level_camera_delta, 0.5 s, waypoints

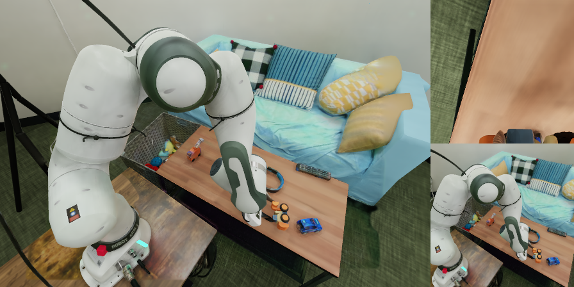R 234 737 309, 66 74 -14, 20 0 98, 75. Camera 820, 0 73 68, 100 0 0

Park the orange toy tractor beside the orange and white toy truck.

R488492498500503502459
